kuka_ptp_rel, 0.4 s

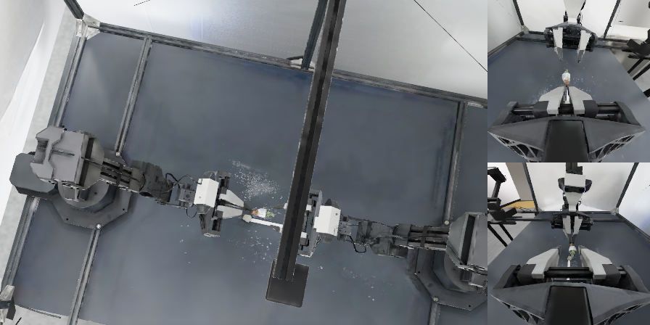R joints -4 11 49 -4 -50 1, 9 -4 133, -2 98 -18, 100 2 2, 39. L joints 3 4 61 5 -46 -6, 14 72 100, 1 -95 -32, -100 -4 7, 4. Camera -135 39 1444, 19 4 -98, 21 -98 0

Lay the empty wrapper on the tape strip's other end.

R: PTP_REL {A1 0.18, A2 -7.65, A3 11.12, A4 1.05, A5 -1.69, A6 -0.64}
R: GRIP(39.6)
L: PTP_REL {A1 -1.26, A2 8.34, A3 -10.71, A4 -2.00, A5 5.04, A6 2.76}
L: GRIP(0.0)
